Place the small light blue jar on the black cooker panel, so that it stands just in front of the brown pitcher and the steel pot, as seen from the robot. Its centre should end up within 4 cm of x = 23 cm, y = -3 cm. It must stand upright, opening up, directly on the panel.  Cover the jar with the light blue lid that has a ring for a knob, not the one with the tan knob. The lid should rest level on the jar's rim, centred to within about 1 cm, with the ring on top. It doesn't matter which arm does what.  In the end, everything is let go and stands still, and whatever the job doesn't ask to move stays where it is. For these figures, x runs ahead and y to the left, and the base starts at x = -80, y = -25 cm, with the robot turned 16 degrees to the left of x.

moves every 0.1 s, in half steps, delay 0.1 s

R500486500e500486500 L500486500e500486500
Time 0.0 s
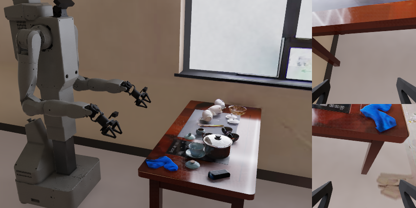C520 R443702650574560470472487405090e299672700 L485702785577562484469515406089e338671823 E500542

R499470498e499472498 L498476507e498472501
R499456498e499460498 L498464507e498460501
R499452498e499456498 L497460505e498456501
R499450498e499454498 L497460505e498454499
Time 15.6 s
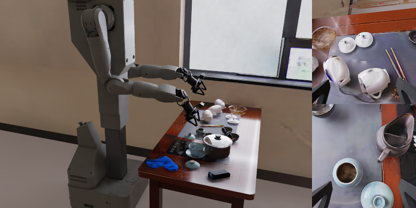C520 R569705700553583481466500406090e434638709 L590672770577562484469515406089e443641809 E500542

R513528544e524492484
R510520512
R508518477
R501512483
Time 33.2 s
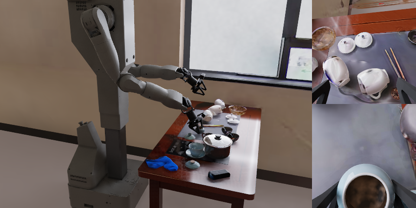C520 R574720708549583476455500410065e448633700 L590672770577562484469515406089e443641809 E500542

R468446456500488500500e435524432
R453458414499486498500
R442482386498486499500
R433506384497486503500
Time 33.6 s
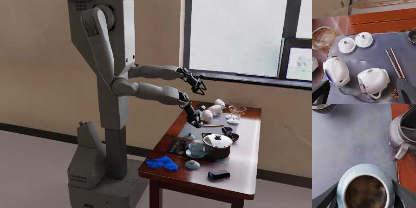C520 R567711695553583482466501406065e437637686 L590672770577562484469515406089e443641809 E500542

R457510388497484505500
R487502389499484502500
R515494391498486499500
R529488397497488497500
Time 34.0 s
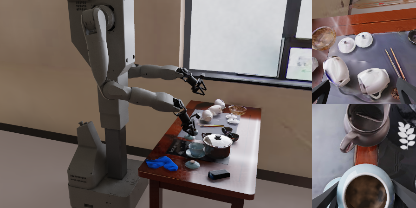C520 R562714678553584487475501403065e431637672 L590672770577562484469515406089e443641809 E500542

R522500420498490499500
R514510443498492501500
R508518466
R504520480
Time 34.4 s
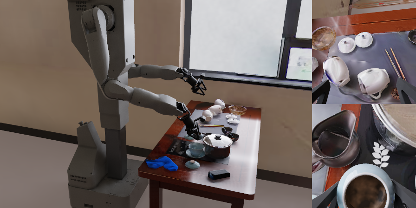C520 R567715666554583490481500402065e435634664 L590672770577562484469515406089e443641809 E500542

R501510491
hold
R505492503
R505492503
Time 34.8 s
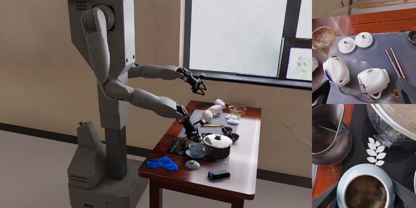C520 R565718664553584489480500402065e435633663 L590672770577562484469515406089e443641809 E500542

R503494503
R502496501
R502496501
R501496502
R501496502
R501496502
R501496502
R501496502
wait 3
R501506498
R503514497
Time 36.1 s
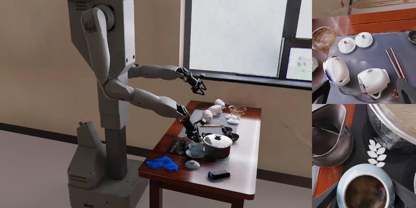C520 R566718665554583490481500402065e436633663 L590672770577562484469515406089e443641809 E500542

R505520496
R505522494
R505518496
R505512496
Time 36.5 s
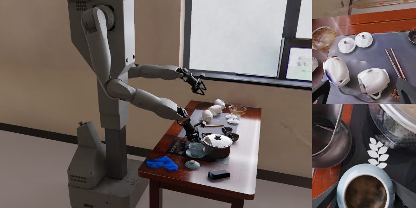C520 R567723664554584490481500402065e438633664 L590672770577562484469515406089e443641809 E500542

R504508499
R502504499
R502502499
R502502499
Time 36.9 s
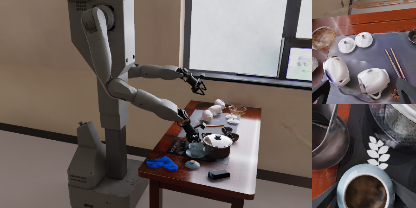C520 R567724664554583490481500402065e439633665 L590672770577562484469515406089e443641809 E500542

R499502498500498500515
R498500499500498500515
R498500499500500500511
R499500496
